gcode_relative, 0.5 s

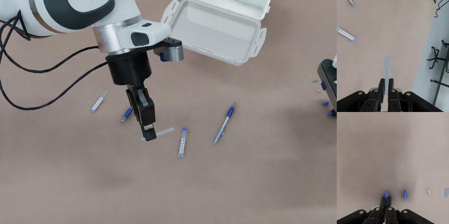R 379 -447 15, 0 0 -100, 98 18 0, 3. L 253 29 171, -67 -24 -71, -64 -29 71, 10. Camera 0 -3 799, 43 -1 -90, 0 -100 1

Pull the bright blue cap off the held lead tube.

T1 G91 G1 X-1.6 Y0.6 Z13.1 A0.0 B0.0 C0.0 S23.7
T2 G91 G1 X0.0 Y0.0 Z0.0 A0.0 B0.1 C-0.1 S8.2
